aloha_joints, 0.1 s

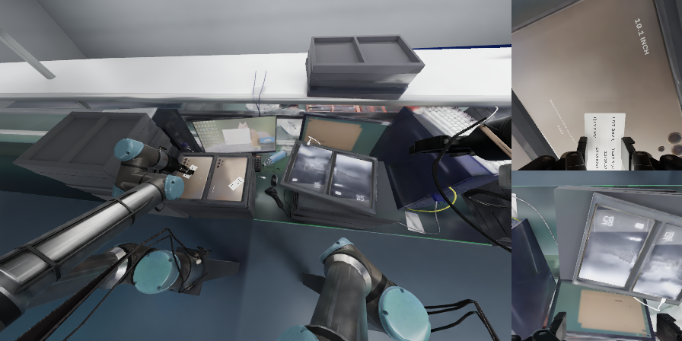R joints 45 -128 111 -95 -70 -41, 370 -403 680, 49 1 -87, 0 100 1, 88. L joints 88 -101 138 -146 -96 17, 419 438 399, 33 -12 -94, 34 94 0, 36. Camera 62 -12 1033, 51 14 -85, 13 -99 -9
[1.528, -1.768, 2.400, -2.544, -1.675, 0.290, 0.41, 0.781, -2.230, 1.945, -1.651, -1.215, -0.717, 1.00]

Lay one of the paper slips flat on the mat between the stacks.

[1.235, -1.904, 2.451, -2.490, -1.542, -0.019, 0.00, 0.781, -2.230, 1.945, -1.651, -1.215, -0.717, 1.00]
